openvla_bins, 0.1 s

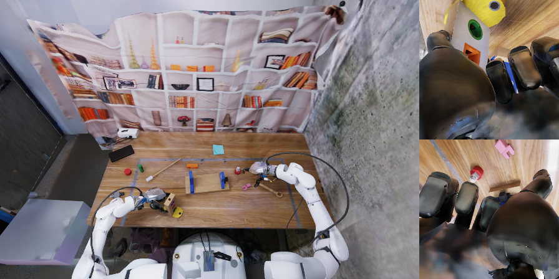R 245 231 1230, -31 72 62, 52 68 -52, 90, tips 31 -116 241, 30 -225 240, 36 -146 143, 59 -145 137, 72 -151 119. L -239 391 1234, 43 72 54, 41 -70 59, 65, tips -50 138 227, -54 222 224, -21 159 126, 2 160 127, 18 171 111. Camera 1289, 2 -62 -78

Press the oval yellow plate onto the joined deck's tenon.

128 128 128 128 128 128 249 128 128 128 128 128 128 128 128 128 128 128 128 128 128 128 128 124 125 128 125 124 63 128 128 128 128 128 128 128 128 128 128 128 128 128 128 128
